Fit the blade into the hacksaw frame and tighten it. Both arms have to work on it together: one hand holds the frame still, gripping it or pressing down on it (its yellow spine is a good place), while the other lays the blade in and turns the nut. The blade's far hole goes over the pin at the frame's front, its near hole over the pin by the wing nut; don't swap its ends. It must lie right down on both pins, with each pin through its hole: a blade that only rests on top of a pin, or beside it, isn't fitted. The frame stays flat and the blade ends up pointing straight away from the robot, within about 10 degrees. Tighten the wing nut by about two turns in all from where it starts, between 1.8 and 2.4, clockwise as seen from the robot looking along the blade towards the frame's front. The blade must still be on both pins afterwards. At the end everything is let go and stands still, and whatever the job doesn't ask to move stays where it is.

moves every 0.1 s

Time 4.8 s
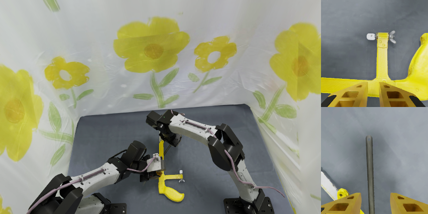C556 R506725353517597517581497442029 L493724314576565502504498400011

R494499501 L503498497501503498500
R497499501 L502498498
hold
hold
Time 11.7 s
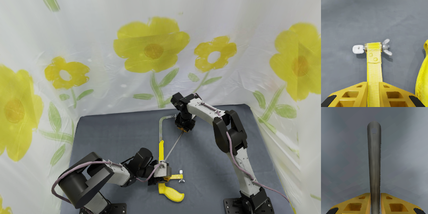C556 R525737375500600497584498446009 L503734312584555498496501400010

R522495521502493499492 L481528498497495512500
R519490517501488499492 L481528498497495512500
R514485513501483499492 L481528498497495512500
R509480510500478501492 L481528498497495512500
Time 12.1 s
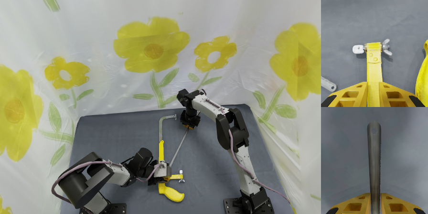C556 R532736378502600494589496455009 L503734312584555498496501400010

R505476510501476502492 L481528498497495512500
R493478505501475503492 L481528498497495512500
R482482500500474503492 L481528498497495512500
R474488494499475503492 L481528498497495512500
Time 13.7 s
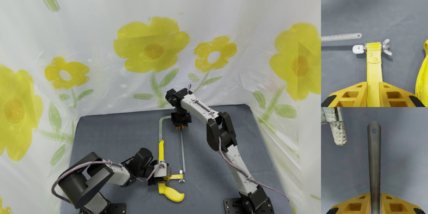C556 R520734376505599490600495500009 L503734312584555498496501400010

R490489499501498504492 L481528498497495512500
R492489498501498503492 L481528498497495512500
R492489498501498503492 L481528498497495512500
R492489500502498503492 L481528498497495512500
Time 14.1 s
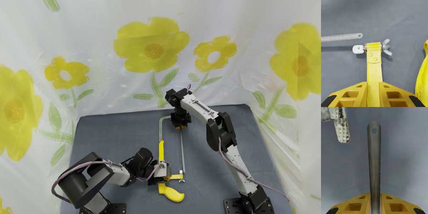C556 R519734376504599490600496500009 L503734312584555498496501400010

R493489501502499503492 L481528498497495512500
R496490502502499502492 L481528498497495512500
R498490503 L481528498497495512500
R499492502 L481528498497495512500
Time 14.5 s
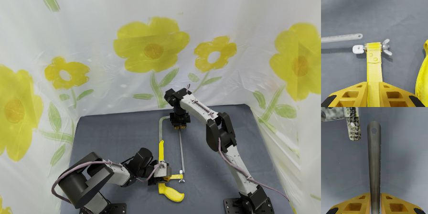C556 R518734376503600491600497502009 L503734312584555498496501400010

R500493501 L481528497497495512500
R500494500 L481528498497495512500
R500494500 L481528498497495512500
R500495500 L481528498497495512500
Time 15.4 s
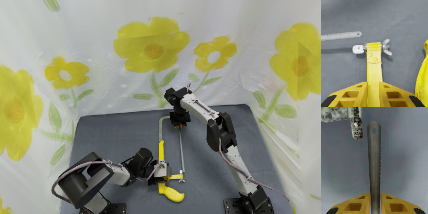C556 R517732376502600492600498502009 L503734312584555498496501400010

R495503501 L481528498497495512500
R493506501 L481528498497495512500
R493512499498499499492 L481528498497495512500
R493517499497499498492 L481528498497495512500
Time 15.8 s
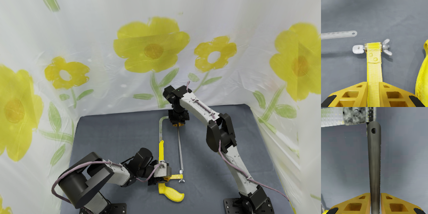C556 R515727378500600495600500503009 L503734312584555498496501400010

R496522498496500498492 L481528498497495512500
R500528496495501497492 L481528498497495512500
R503528496495501496492 L481528498497495512500
R504527495495501496492 L481528498497495512500
R503527495495501496492 L481528498497495512500
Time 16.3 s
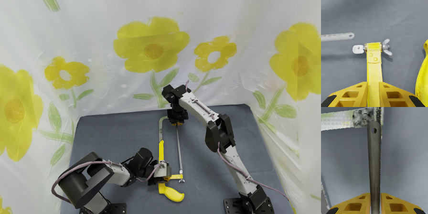C556 R514727378500600496600501504009 L503734312584555498496501400010

R504527495494501496492 L481528498497495512500
R504524495495501497492 L481528498497495512500
R502515498497501498492 L481528498497495512500
R501504499 L481528498497495512500
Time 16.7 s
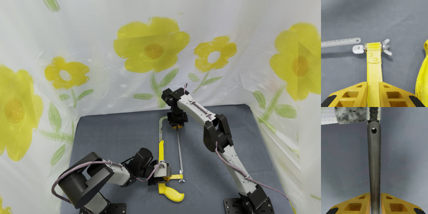C556 R514733377503600491600498504009 L503734312584555498496501400010

L481528498497495512500
L481528498497495512500
L481528498497495512500
L481528498497495512500
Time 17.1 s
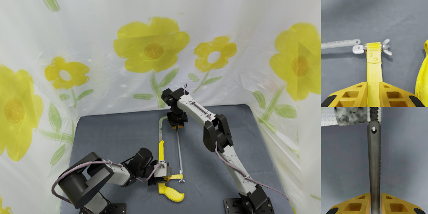C556 R514734377503600491600498503009 L503734312584555498496501400010

L481528498497495512500
L481528498497495512500
L481528498497495512500
L481528498497495512500
R500498500 L481528498497495512500
R500498500 L481528498497495512500
R500500500 L481528498497495512500
R500501501 L481528498497495512500
R500502500 L481528498497495512500
R500503500 L481528498497495512500
R500504499 L481528498497495512500
R500505498 L481528498497495512500
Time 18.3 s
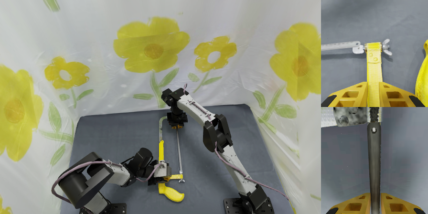C556 R514734377502600491600498503009 L503734312584555498496501400010

R500505498 L481528498497495512500
R501505497 L481528498497495512500
R501504497 L481528498497495512500
R501504497 L481528498497495512500
R501504497 L481528498497495512500
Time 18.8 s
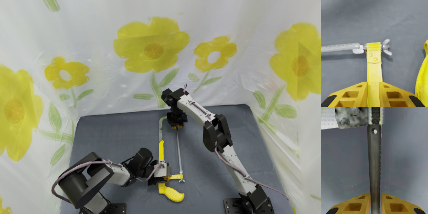C556 R514734377502600491600498502009 L503734312584555498496501400010

R502504497 L481528498497495512500
R501503497 L481528498497495512500
R502503497 L481528498497495512500
R501502496 L481528498497495512500
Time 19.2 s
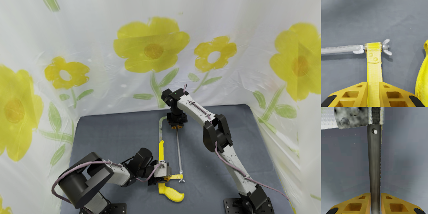C556 R514735377502600491600498502009 L503734312584555498496501400010

R501501496 L481528498497495512500
R501502496500500499492 L481528498497495512500
R501503495501500499492 L481528498497495512500
R501502495 L481528498497495512500
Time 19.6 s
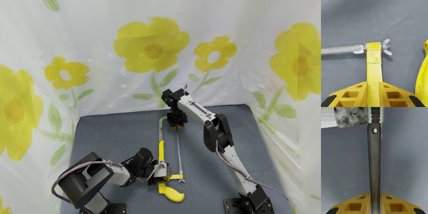C556 R514735377502600492600499502009 L503734312584555498496501400010

R501502496 L481528498497495512500
R501502496 L481528498497495512500
R501502496 L481528498497495512500
R501502496 L481528498497495512500
R500502496 L481528498497495512500
R500502496 L481528498497495512500
R501502496 L481528498497495512500
R501502496 L481528498497495512500
R500501497 L481528498497495512500
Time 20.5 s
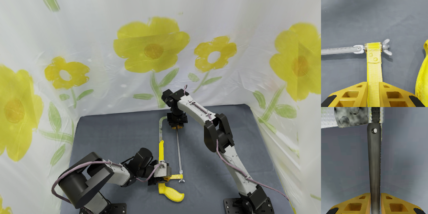C556 R514735377501600493600499502009 L503734312584555498496501400010

R500501498 L481528498497495512500
R500501498499500499526 L481528497497495512500
R499501499500500499526 L481528498497495512500
R499501500500500500518 L481528498497495512500
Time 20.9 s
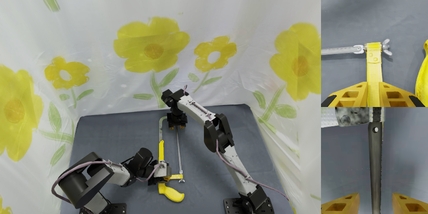C556 R514735377501600493600499502033 L503734312584555498496501400010

L481528498497495512500
L481528498497495512500
L481528498497495512500
R501490496 L481528498497495512500
R501479492 L481528498497495512500
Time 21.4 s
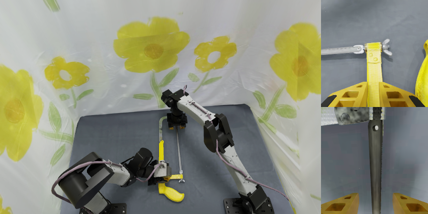C556 R514735376502600491600498502034 L503734312584555498496501400010

R502474479501500502500 L481528498497495512500
R502468470503500505500 L481528498497495512500
R500463471504500507500 L481528498497495512500
R499463469505500509500 L481528498497495512500
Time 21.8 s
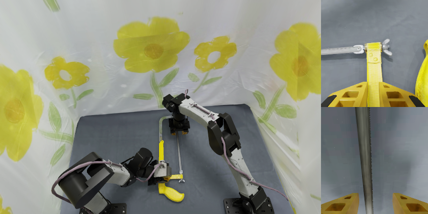C556 R516732366502599490600498503034 L503734312584555498496501400010

R500473466505501510500 L481528498497495512500
R503481462503501509500 L481528498497495512500
R503483460503501509500 L481528498497495512500
R503483459503501509500 L481528498497495512500
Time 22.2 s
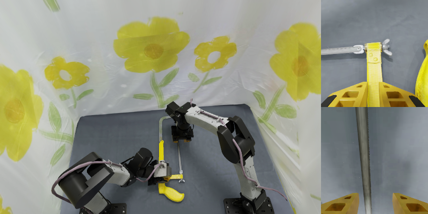C556 R518730353496600492600505503034 L503734312584555498496501400010

R503483461503501509500 L481528498497495512500
R502483461503501510500 L481528498497495512500
R503485460503501510500 L481528498497495512500
R503486461503501510500 L481528498497495512500
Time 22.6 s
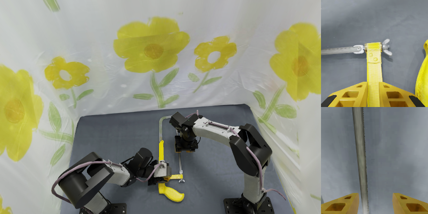C556 R519729339489599494599511503034 L503734312584555498496501400010

R502486461503501510500 L481528498497495512500
R502487460502502510500 L481528498497495512500
R502488461502502509500 L481528498497495512500
R498491461501502508500 L481528498497495512500
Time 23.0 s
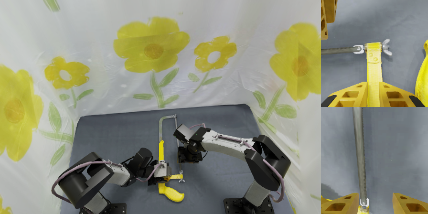C556 R521728325482598496598518504034 L503734312584555498496501400010

R495494462501502508500 L481528498497495512500
R494496464501502507500 L481528498497495512500
R496495475501503506500 L481528498497495512500
R495495481501503505500 L481528498497495512500
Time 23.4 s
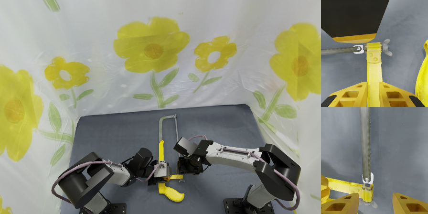C556 R519729314478598496597522504034 L503734312584555498496501400010

R495495483501503505500 L481528498497495512500
R495496483501502504500 L481528498497495512500
R496495486502502504500 L481528498497495512500
R496494490502502504500 L481528498497495512500
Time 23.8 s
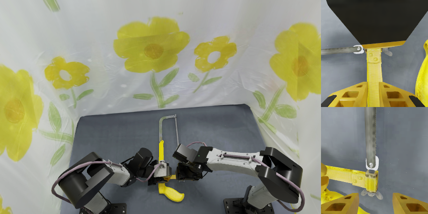C556 R518730308477597495597523503034 L503734312584555498496501400010

R497494492502502504500 L481528498497495512500
R497494494502501504500 L481528498497495512500
R497494494502501504500 L481528498497495512500
R497494494503501504500 L481528498497495512500
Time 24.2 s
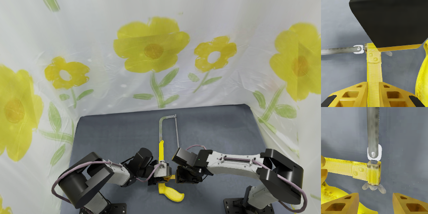C556 R517730305476597495597524502034 L503734312584555498496501400010

R497494495503501504500 L481528498497495512500
R498494498503501504500 L481528498497495512500
R499493502503501503500 L481528498497495512500
R499493503503501503500 L481528498497495512500
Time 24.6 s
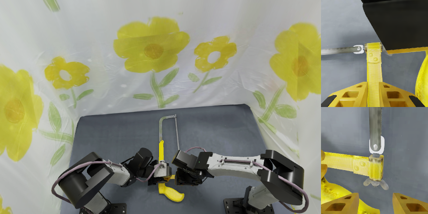C556 R516730303475597495597525502034 L503734312584555498496501400010

R499493503503501503500 L481528498497495512500
R499493503503500503500 L481528498497495512500
R499494502503500503500 L481528498497495512500
R500497502 L481528498497495512500
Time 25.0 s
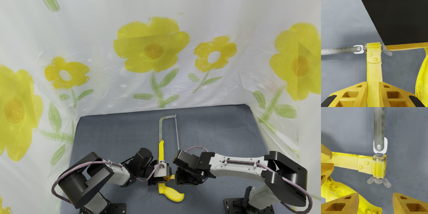C556 R516729304473596497596527502034 L503734312584555498496501400010

L481528498497495512500
L481528498497495512500
L481528498497495512500
L481528498497495512500
R497505501 L481528498497495512500
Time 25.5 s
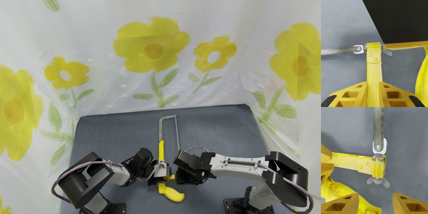C556 R516729304472596498596528502034 L503734312584555498496501400010

R494510502500500499500 L481528498497495512500
R495516501500500497500 L481528498497495512500
R497522499499500494500 L481528498497495512500
R498519499499500495500 L481528498497495512500
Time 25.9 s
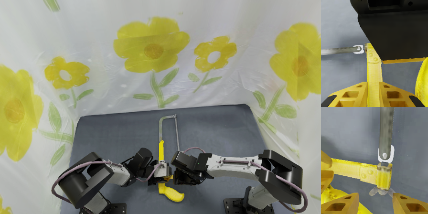C556 R514732305473596499596527503034 L503734312584555498496501400010

R498515499499500496500 L481528498497495512500
R499510499499501497492 L481528498497495512500
R499508499499501498492 L481528498497495512500
R499506499 L481528498497495512500
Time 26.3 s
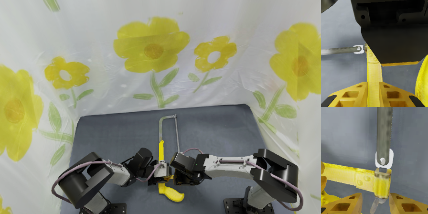C556 R514734305474597499597526503027 L503734312584555498496501400010

R499505499 L481528498497495512500
R499506499 L481528498497495512500
R499506499 L481528498497495512500
R502504499499500497517 L481528498497495512500
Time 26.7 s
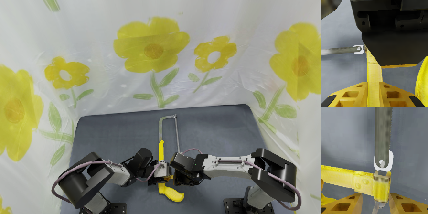C556 R514735305475597499597525502031 L503734312584555498496501400010

R505500499499500497517 L481528498497495512500
R509494500499500499518 L481528498497495512500
R513489501500500500510 L481528498497495512500
R514489502500500501509 L481528498497495512500
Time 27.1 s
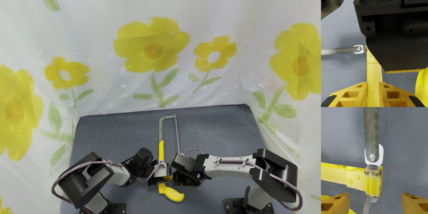C556 R516735304477597498597523502053 L503734312584555498496501400010

R512490502500500502505 L481528498497495512500
R512492502500499503500 L481528498497495512500
R513494501 L481528498497495512500
R509494501 L481528498497495512500
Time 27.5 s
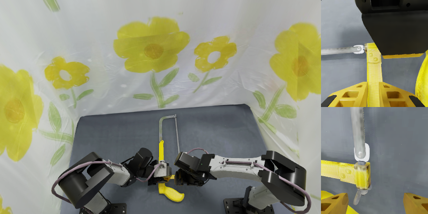C556 R519733305475597500597525501057 L503734312584555498496501400010

R505495501 L481528498497495512500
R504496500 L481528498497495512500
R505497500 L481528498497495512500
R504497499 L481528498497495512500
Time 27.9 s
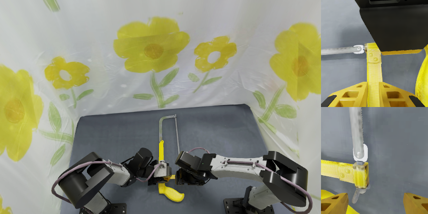C556 R520732305475597499597525502057 L503734312584555498496501400010

R503497499 L481528498497495512500
R502498499 L481528498497495512500
L481528498497495512500
L481528498497495512500
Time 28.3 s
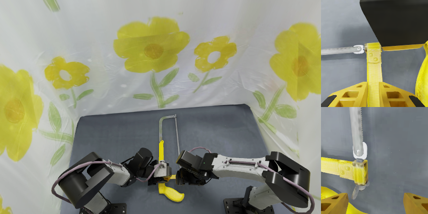C556 R520732305474597498597526503057 L503734312584555498496501400010

L481528498497495512500
L481528498497495512500
R500500500500501500460 L481528498497495512500
R500500500500501500460 L481528498497495512500
